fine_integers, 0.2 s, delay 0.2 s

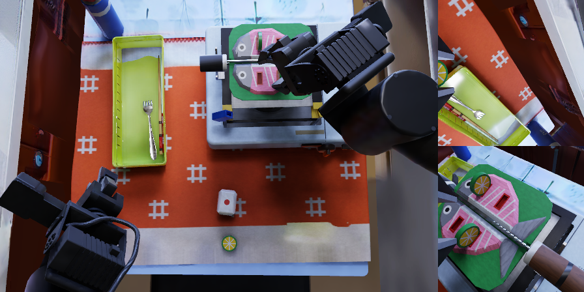R 485 -70 217, 27 32 -91, -74 -53 -41, 42. L 288 243 169, 54 22 -81, 72 -63 30, 33. Camera 230 11 843, 19 2 -98, 1 -100 -2
48529,-7042,21680,-24285,12103,-1403,4204,28845,24318,16924,26276,13310,9447,3266

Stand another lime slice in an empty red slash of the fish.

45380,-7300,20387,-24942,9790,-2606,4262,32353,20268,19316,25428,13077,7328,0
